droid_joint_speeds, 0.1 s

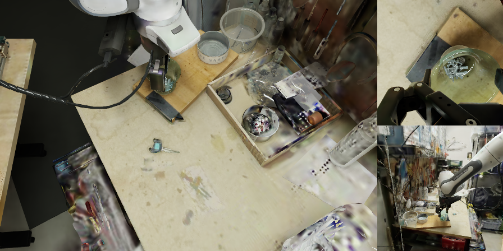R joints 0 12 0 -123 1 137 9, 563 7 73, -1 2 -100, 19 98 2, 83. Camera 583 -431 673, 4 45 -89, 100 -7 1

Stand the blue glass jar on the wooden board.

[0.00, 0.04, 0.00, -0.03, 0.01, 0.08, -0.01, 0.52]
